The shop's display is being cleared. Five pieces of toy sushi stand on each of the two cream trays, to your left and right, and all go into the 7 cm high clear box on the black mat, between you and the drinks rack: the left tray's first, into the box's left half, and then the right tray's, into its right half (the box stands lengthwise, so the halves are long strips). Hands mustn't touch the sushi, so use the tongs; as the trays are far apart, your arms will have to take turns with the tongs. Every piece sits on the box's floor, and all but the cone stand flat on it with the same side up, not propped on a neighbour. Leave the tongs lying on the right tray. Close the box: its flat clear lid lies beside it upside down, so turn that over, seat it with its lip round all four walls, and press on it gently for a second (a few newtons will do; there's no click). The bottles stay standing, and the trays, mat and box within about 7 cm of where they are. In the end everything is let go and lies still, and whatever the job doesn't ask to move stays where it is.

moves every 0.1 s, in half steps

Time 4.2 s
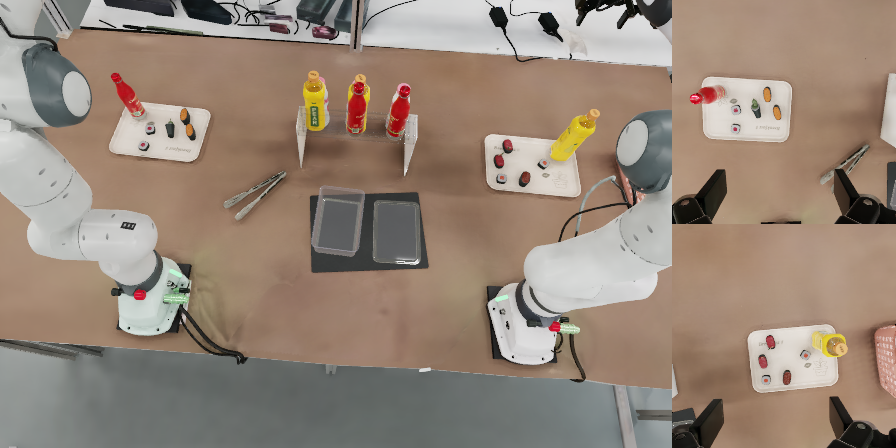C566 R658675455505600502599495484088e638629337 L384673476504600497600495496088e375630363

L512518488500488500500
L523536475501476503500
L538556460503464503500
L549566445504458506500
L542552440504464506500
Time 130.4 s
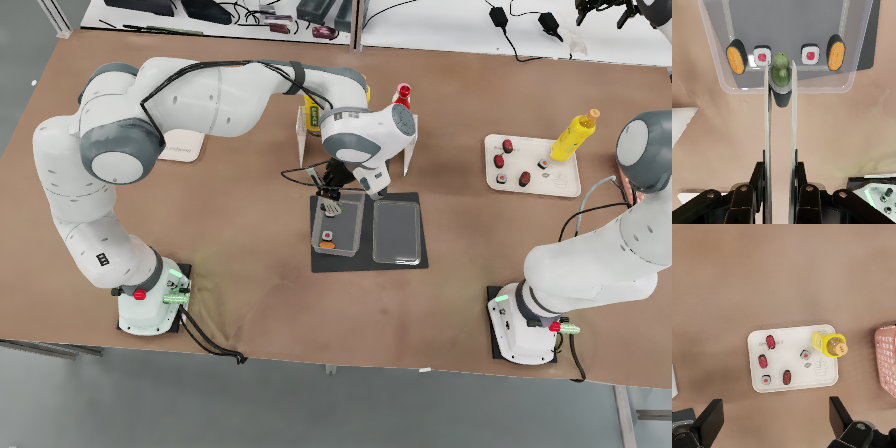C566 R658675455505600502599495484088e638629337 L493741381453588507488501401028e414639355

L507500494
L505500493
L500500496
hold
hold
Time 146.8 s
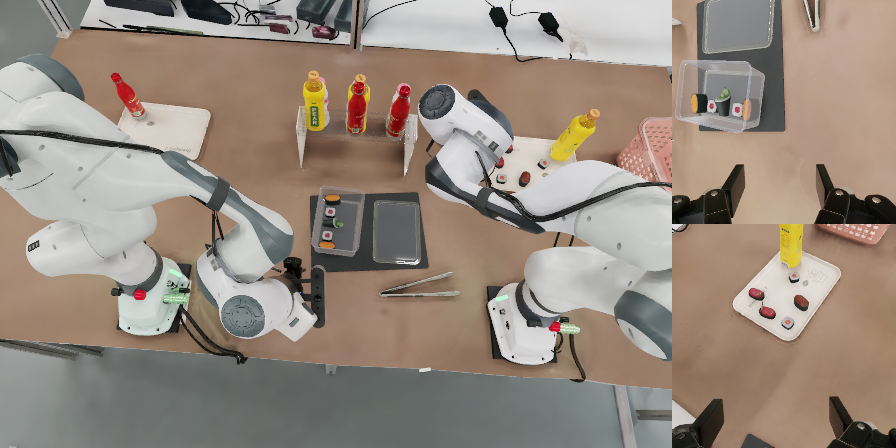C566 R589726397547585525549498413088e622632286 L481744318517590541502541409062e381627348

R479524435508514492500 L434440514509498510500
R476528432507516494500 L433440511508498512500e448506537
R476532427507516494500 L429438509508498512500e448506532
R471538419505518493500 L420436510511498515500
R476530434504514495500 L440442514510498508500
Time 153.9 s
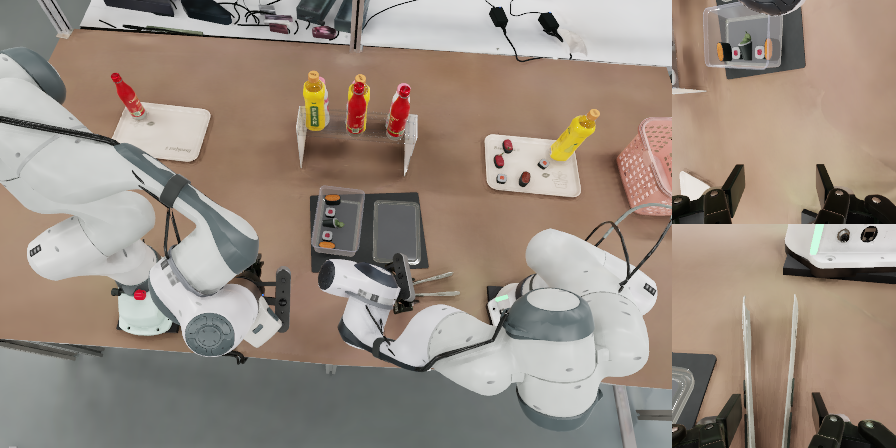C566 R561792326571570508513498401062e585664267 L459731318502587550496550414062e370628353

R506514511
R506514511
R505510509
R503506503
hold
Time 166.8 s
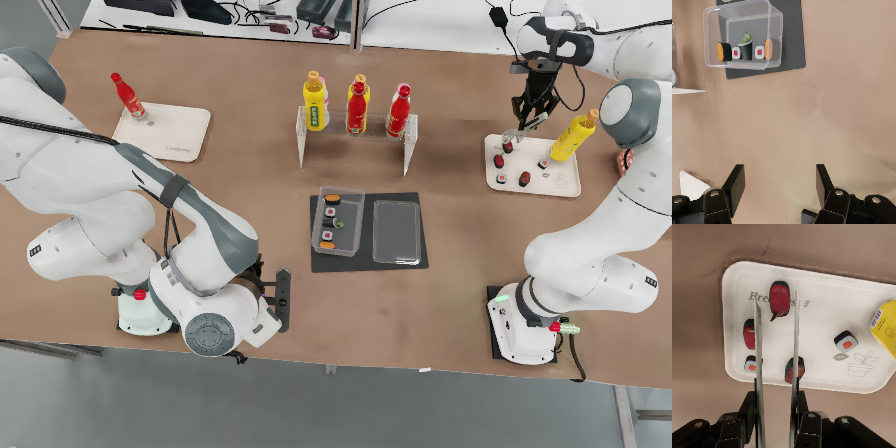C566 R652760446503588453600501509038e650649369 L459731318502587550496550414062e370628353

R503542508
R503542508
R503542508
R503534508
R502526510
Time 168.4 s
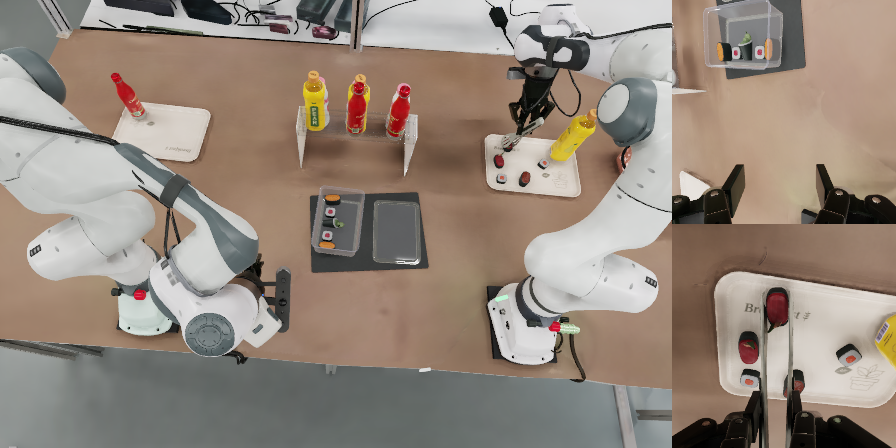C566 R653766447503588453600501509030e652652372 L459731318502587550496550414062e370628353

hold
hold
hold
R499478497
R499454497
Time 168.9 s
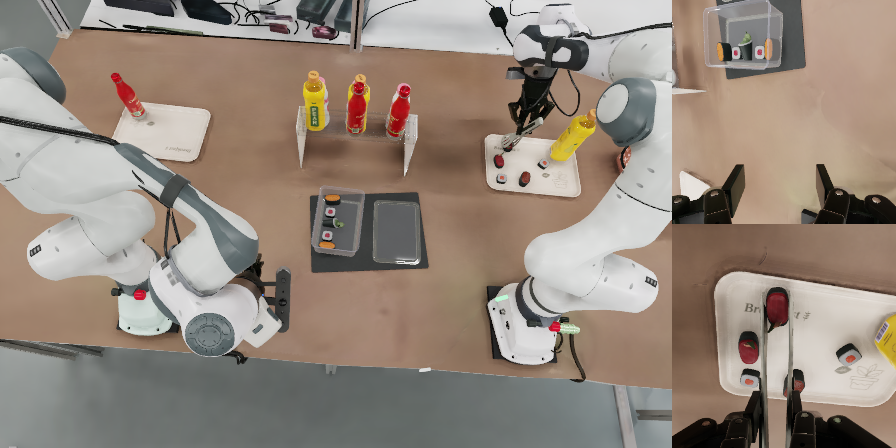C566 R653766447504588453600501509030e651652372 L459731318502587550496550414062e370628353

R499422497
R499392497
R494370493
R489358485504496502490
R470358464503490503490
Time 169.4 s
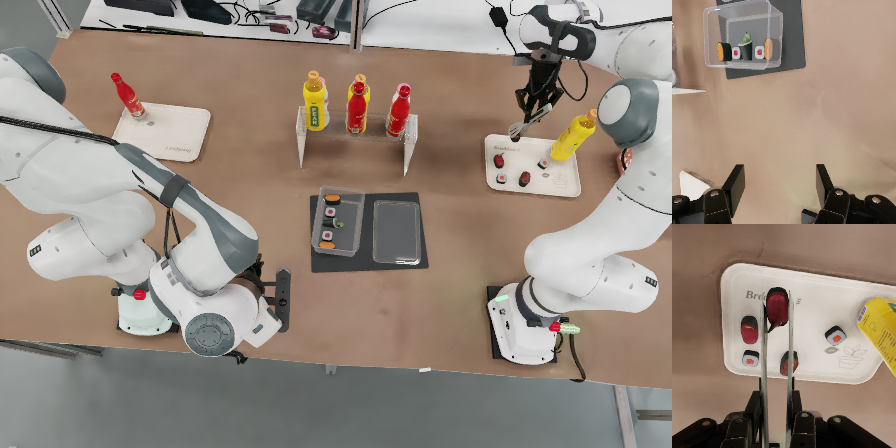C566 R653751448506588452600498509030e650649369 L459731318502587550496550414062e370628353

R453364446502486505490
R437394428501480507490
R428424414501478507490
R429450405501476507490
R428470397500476506490
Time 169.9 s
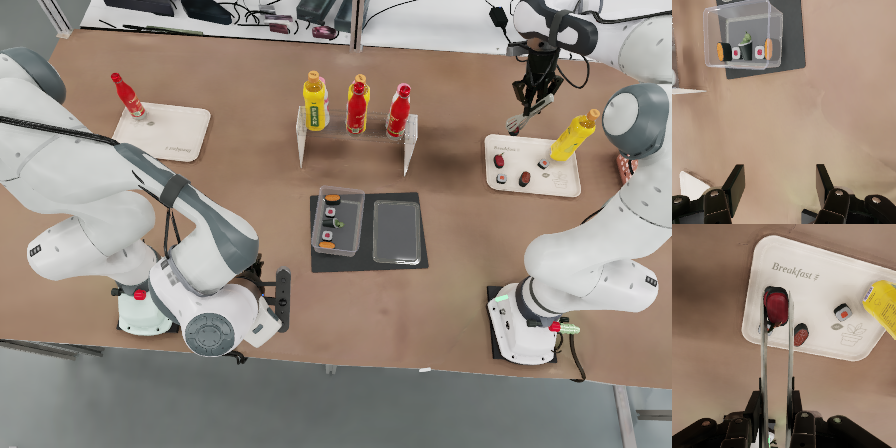C566 R645736442511588453598498519030e645641361 L459731318502587550496550414062e370628353

R429480395501476507490
R428486397503476508490
R429488395503474508490
R429488395503474508490
R431488395504474506490
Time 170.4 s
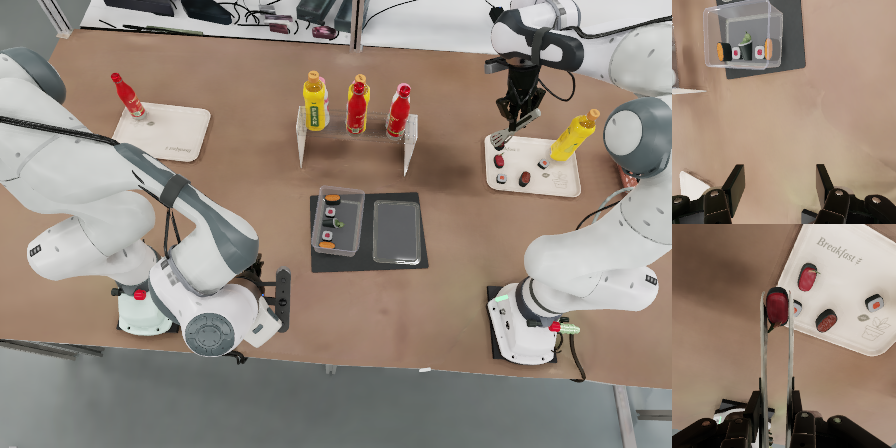C566 R630735427518587454593499536030e637634349 L459731318502587550496550414062e370628353

R433490396504476506490
R434490397504476506490
R437490396504476506490
R436492398504476506490
R438492399506476507490
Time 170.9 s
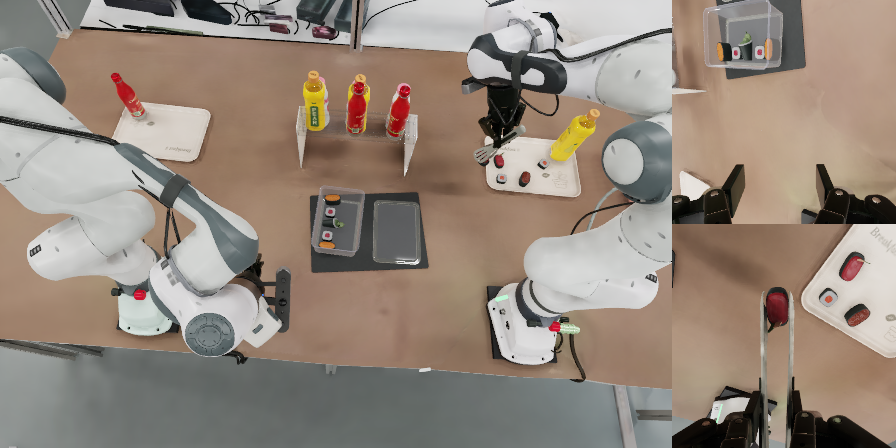C566 R617735413525587457587500550030e631630337 L459731318502587550496550414062e370628353

R440492399506476507490
R440494399506476507490
R442494400504476506490
R443496403504476506490
R441496406504476506490
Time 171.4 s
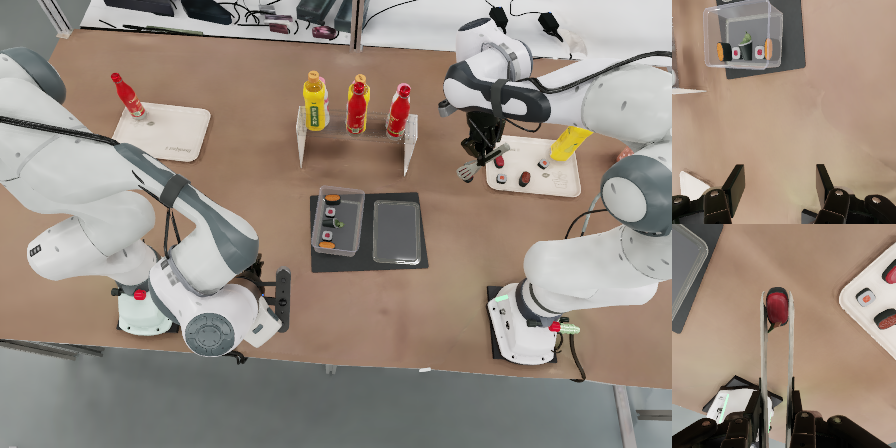C566 R605735401531587461579500561030e626627326 L459731318502587550496550414062e370628353

R441498408504476506490
R442498411504476506490
R440498415504476506490
R439498416503476508490
R440500421503476508490
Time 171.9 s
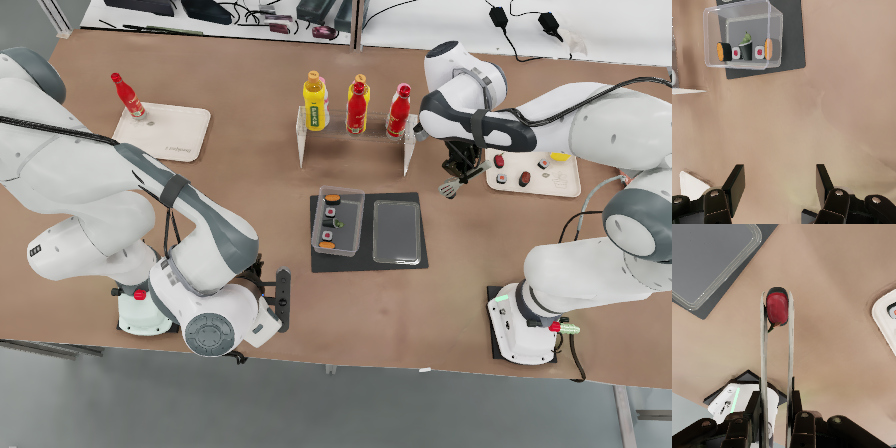C566 R589735386537587467567500574030e622627317 L459731318502587550496550414062e370628353

R438500425503476508490
R437500428503476508490
R435500432503478508490
R431500437504478506490e501502461
R426500443504478506490e499500476
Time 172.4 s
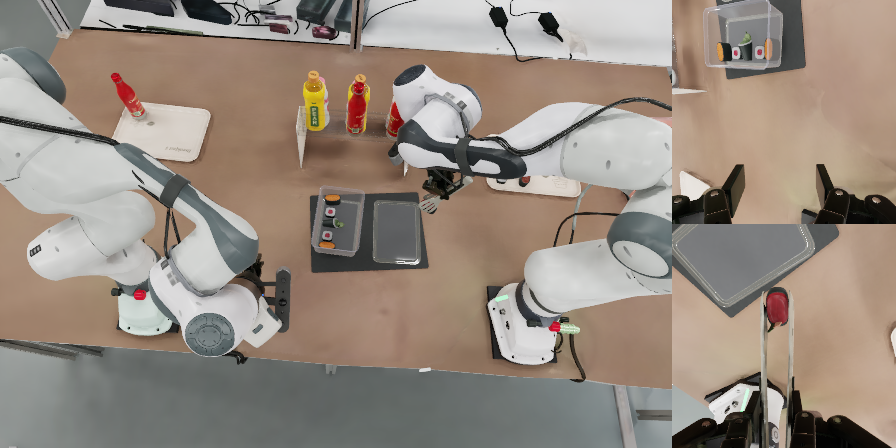C566 R576735377541587473554500584030e621627313 L459731318502587550496550414062e370628353

R420498447502480505490
R414498456500482504490
R409502464498482504490
R406504472497482503490
R433506485497488503490
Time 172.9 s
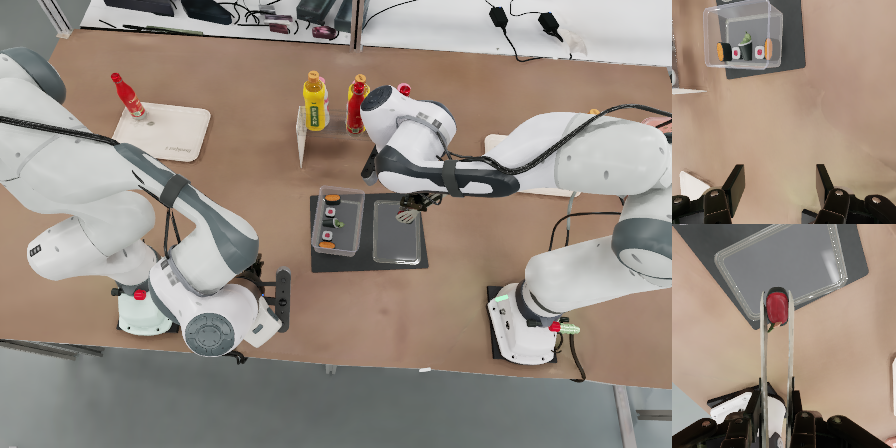C566 R560734368543588482541499591030e620627314 L459731318502587550496550414062e370628353

R431508489496488500490
R428508492496486500490
R416506489496482498490
R434504488496486498490
R429504483496486498490
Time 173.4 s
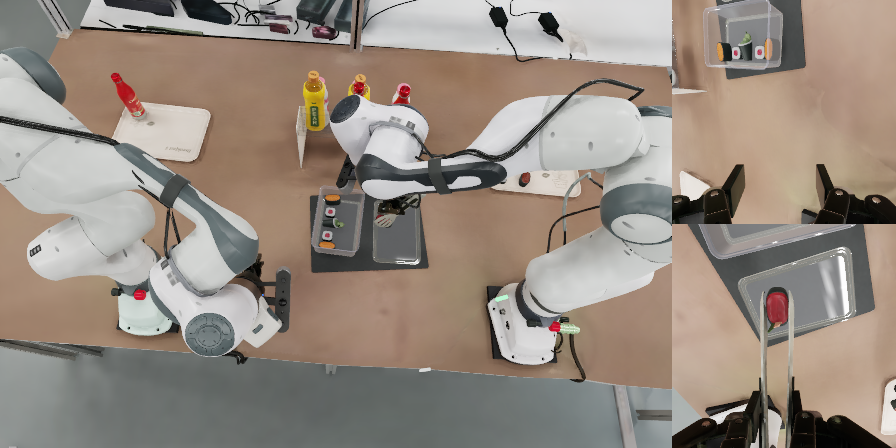C566 R546735366544589487531499595029e616629327 L459731318502587550496550414062e370628353

R426504485496486498490
R419502486496484498490
R418506483496484498490
R424508484494484498490
R437510485495488496490
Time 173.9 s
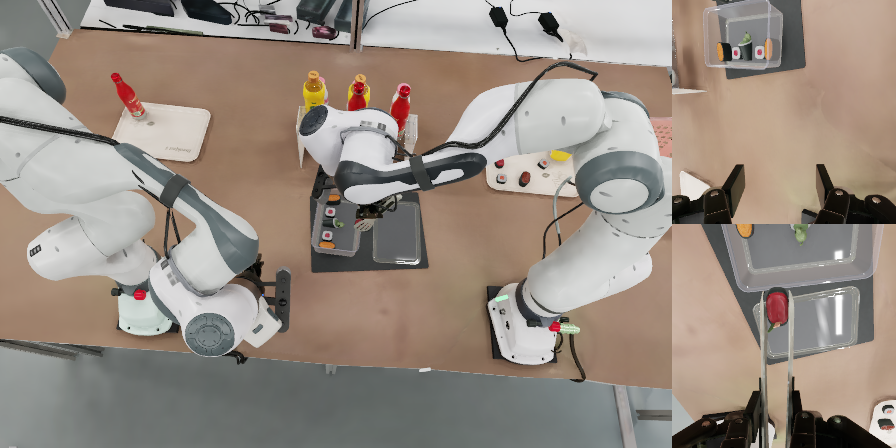C566 R530736364544589492520500598029e609635341 L459731318502587550496550414062e370628353

R451510488495490496490
R463506491497492497490
R474506494499494497490
R483506495
R489506495499496497490
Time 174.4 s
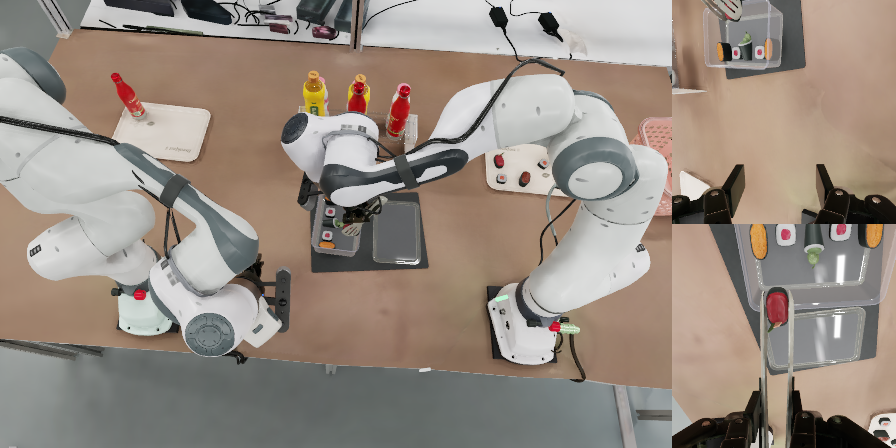C566 R523739363545589492516501599029e604641348 L459731318502587550496550414062e370628353

R491506496
R491506496501496498490
R490508494
R494504493
R496500494
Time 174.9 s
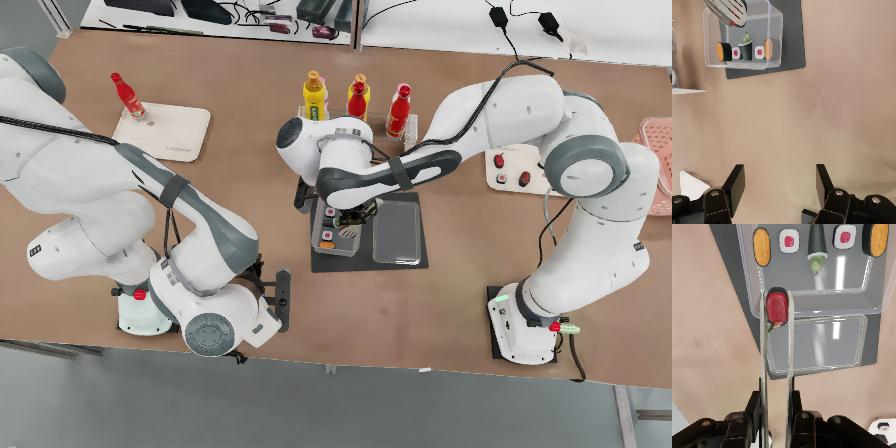C566 R521741362546589493514501599029e602642350 L459731318502587550496550414062e370628353

R499496497
R501494498
R503494499
R503494497
R503494497
R505496498
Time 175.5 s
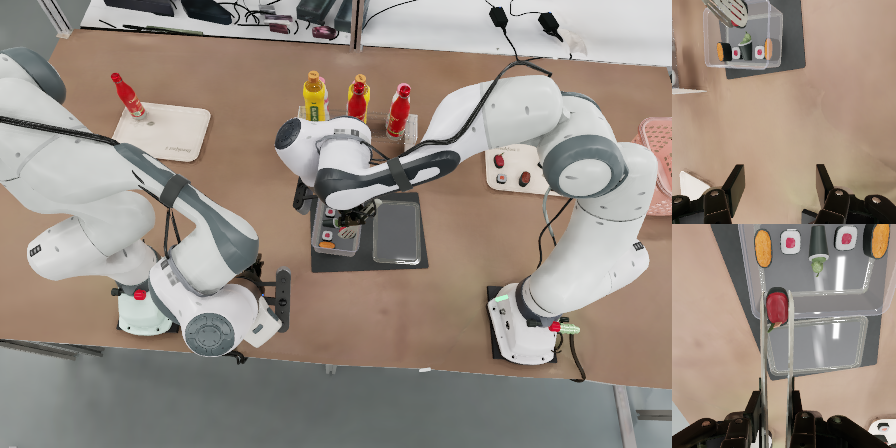C566 R521741362546589493514501599029e601643350 L459731318502587550496550414062e370628353

R504496500
R504496502
R504496502
R504498502
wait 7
R498516499
R493534497
R491554496
R488572493
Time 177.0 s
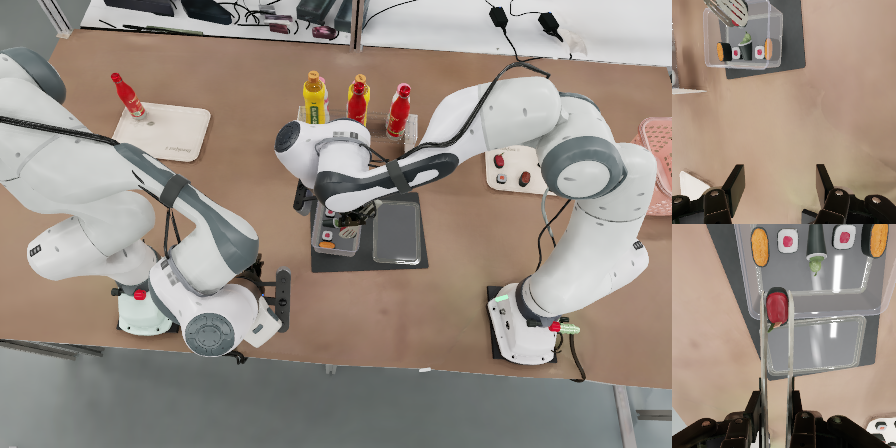C566 R521743363546588494513499599029e600643350 L459731318502587550496550414062e370628353

R489582491
R489586489
R489582489
R489574489
R489566491
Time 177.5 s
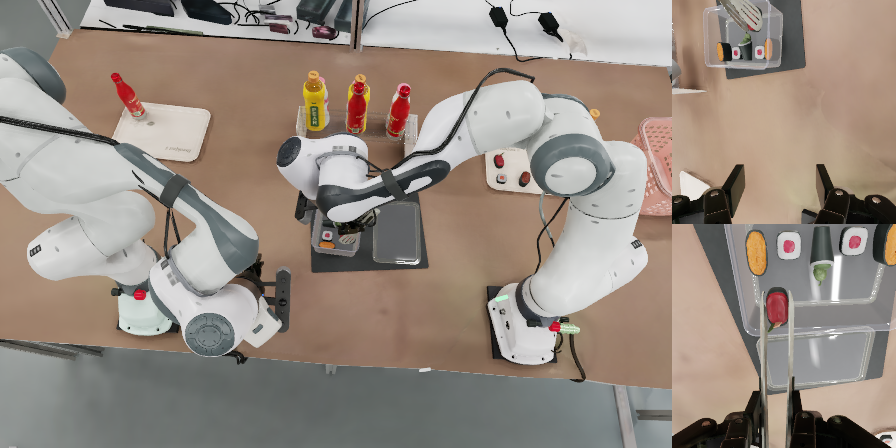C566 R521754362547588495513499599029e598646352 L459731318502587550496550414062e370628353

R489562491
R490556492
R491554490
R491552490
R489550489
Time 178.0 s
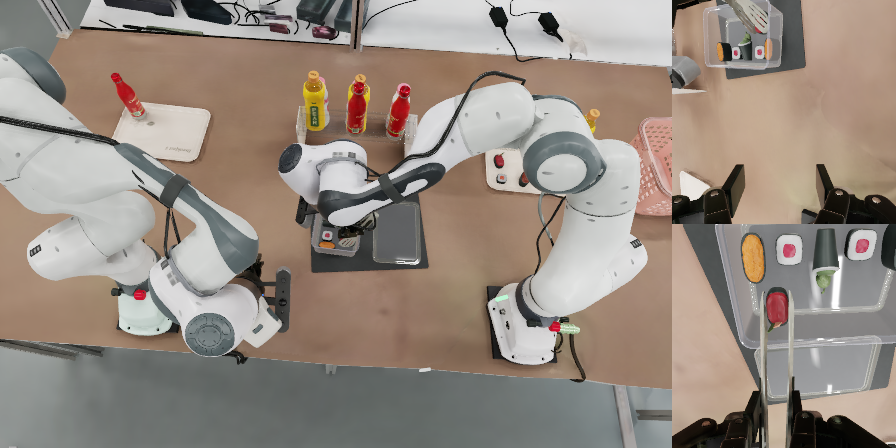C566 R521760363547588495513499599029e597648354 L459731318502587550496550414062e370628353

R489542489
R490534487
R490528487
R491524490
R491522490497500501514
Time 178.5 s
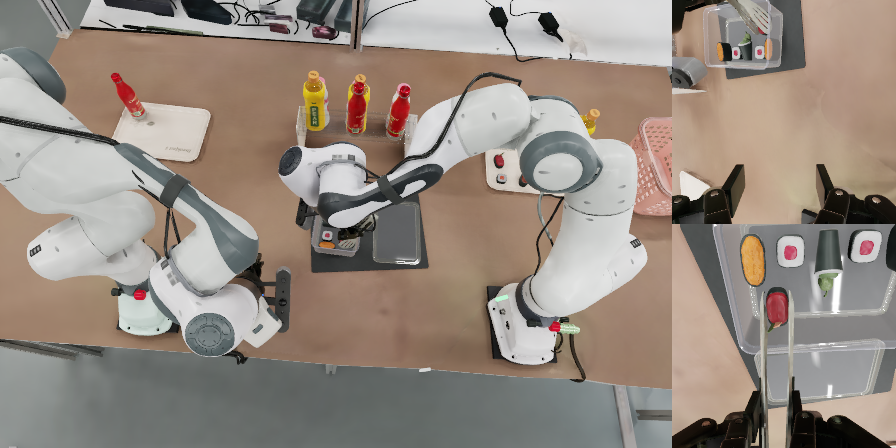C566 R521762362547588494513499599029e596649355 L459731318502587550496550414062e370628353

R491522490497500501506
R491520490497500501506
R493516491
R495508496
hold
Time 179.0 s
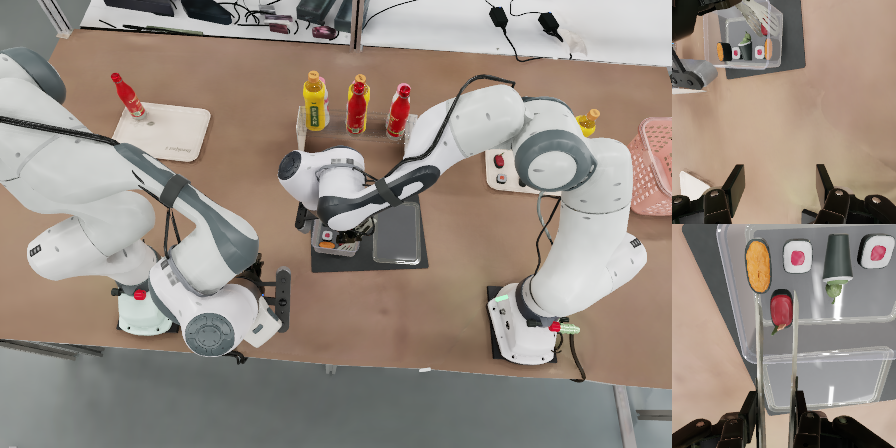C566 R520766361547588494513500599036e595651356 L459731318502587550496550414062e370628353

R497494501
R497492501
R497492501
R498494504
R500496504
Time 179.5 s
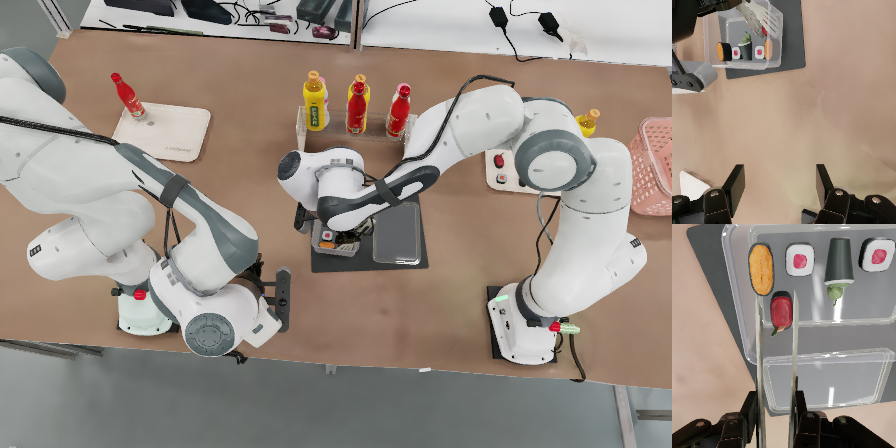C566 R519765361546589494513500599036e595651356 L459731318502587550496550414062e370628353

R503496503
R506472502
R506448500
R504418500
R506394500
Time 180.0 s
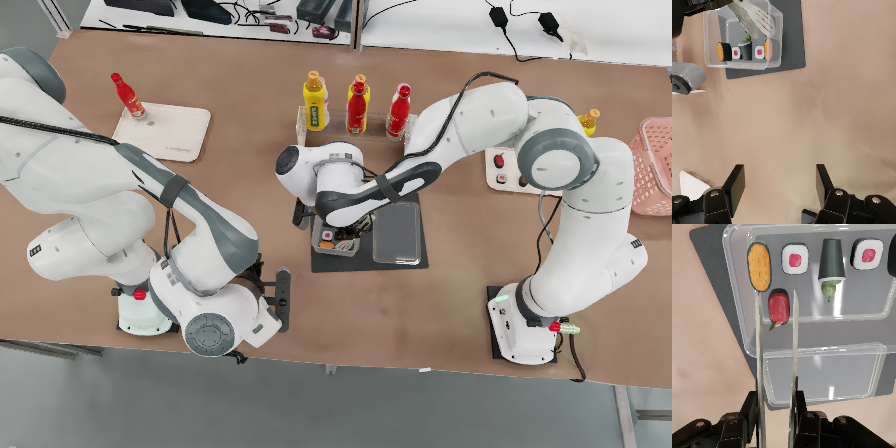C566 R519762362546588494513500599036e595650356 L459731318502587550496550414062e370628353

R512378496
R518370492
R549378492496508500500
R577390493494514500500
R600426498494518500500
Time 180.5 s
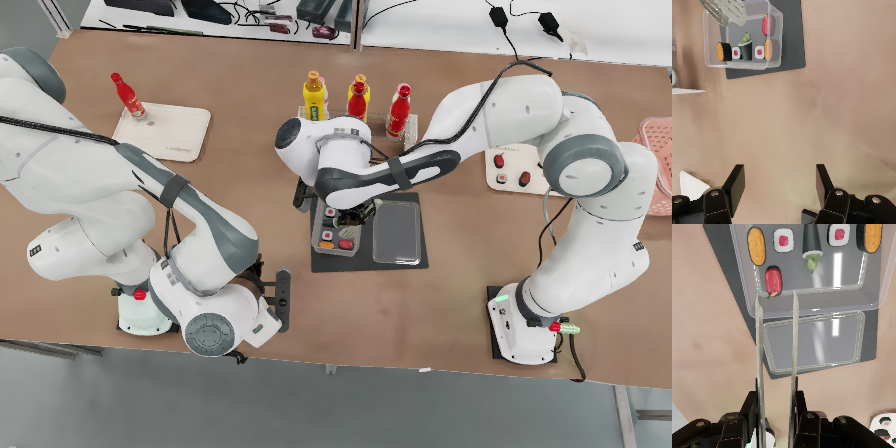C566 R522739363546588492519499598036e602642349 L459731318502587550496550414062e370628353

R617460501496520500500
R626486498497522501500
R598500493499516502500
R596504494501516503464
R594502493501518503464
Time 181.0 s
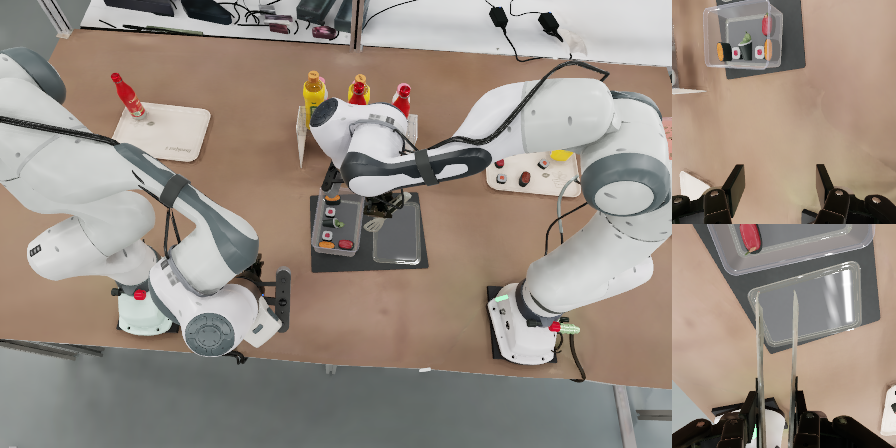C566 R540736365546587485531500595028e613633338 L459731318502587550496550414062e370628353

R601502496500520504465
R582500500500516504479
R586498506501518507484
R590496507501520507484
R598498510501522507484
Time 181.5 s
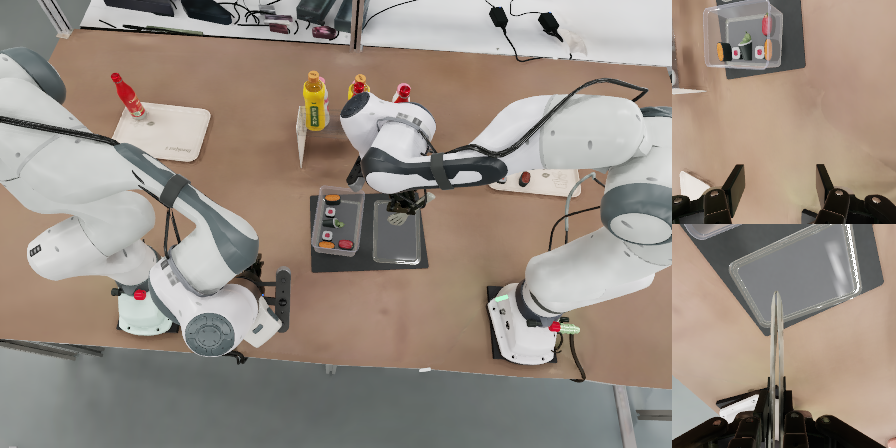C566 R555737366545586479542500591017e618629326 L459731318502587550496550414062e370628353

R577496508503518508490
R577496513503520508490
R578496515502522510490
R587498519502524510490
R567498515502518512490
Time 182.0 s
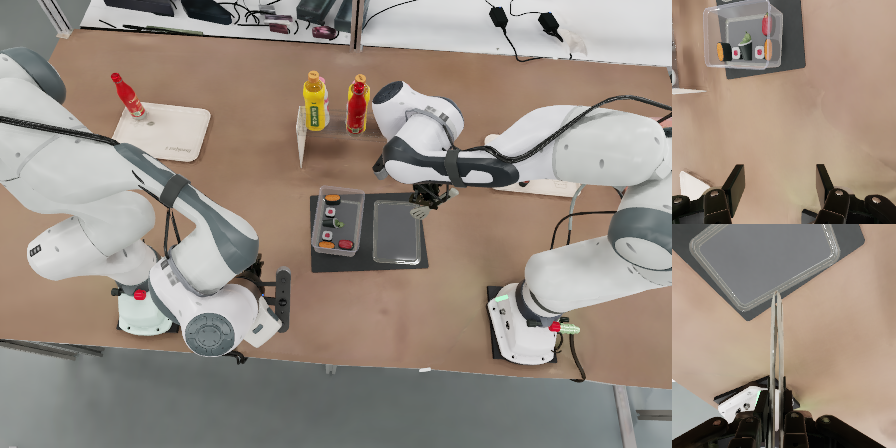C566 R570737370544586474553499585017e620627316 L459731318502587550496550414062e370628353

R568498519502520512490
R568496524504522512490
R577496530504526512490
R582498538502528512490
R582498543502530512490e516498472
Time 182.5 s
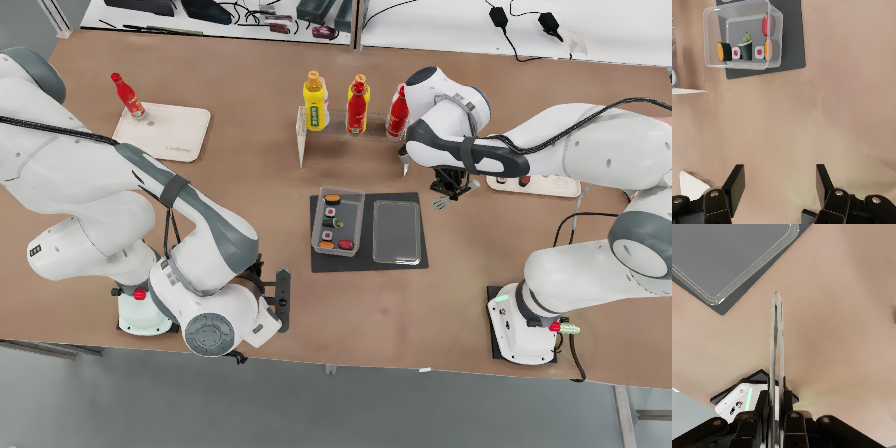C566 R582738376540586469563498577017e622627312 L459731318502587550496550414062e370628353

R579498544502530512490
R577498549504528512490
R575498553504526510490
R577500556505526509490
R577500560504524506490
